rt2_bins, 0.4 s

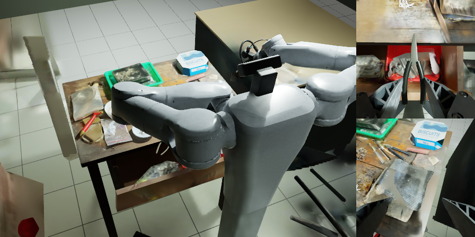R 468 -223 151, 58 21 -79, 34 -94 0, 78. L 289 -5 47, 27 0 -96, 0 -100 0, 33. Camera -481 446 984, 67 -27 -69, -38 -92 0

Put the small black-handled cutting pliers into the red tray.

0 128 128 128 128 128 128 0 120 127 118 128 128 127 255
